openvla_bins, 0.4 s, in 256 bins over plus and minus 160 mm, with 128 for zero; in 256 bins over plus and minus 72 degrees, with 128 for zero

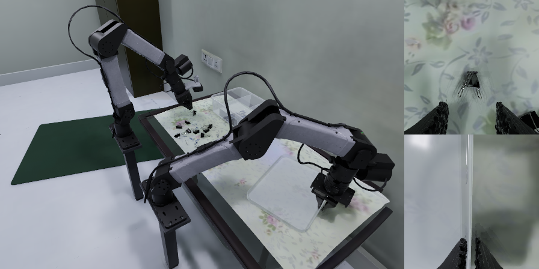R 364 217 738, -3 77 64, 75 44 -49, 9. L -60 -137 1149, 41 67 62, 22 58 -78, 38. Camera 631, 0 -80 -59

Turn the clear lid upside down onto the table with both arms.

134 108 112 127 132 121 79 128 128 128 128 128 128 104
